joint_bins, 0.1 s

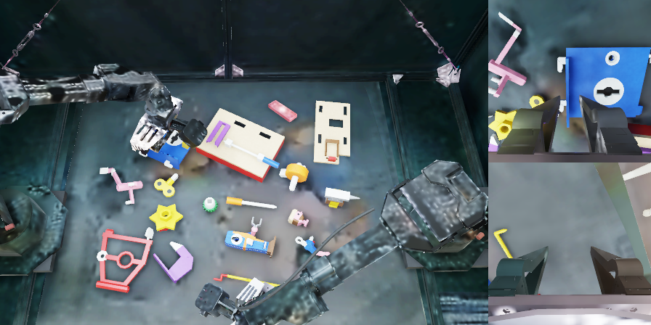R joints 27 29 -6 0 66 57, -222 -54 48, 1 0 -100, -87 49 -1, 55. L joints 32 14 18 -3 64 60, 188 164 64, -11 6 -99, 89 -43 -12, 23. Camera -313 -21 961, 45 -1 -89, -1 -100 1

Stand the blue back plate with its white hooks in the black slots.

128 128 128 128 128 128 255 128 129 129 128 127 128 111
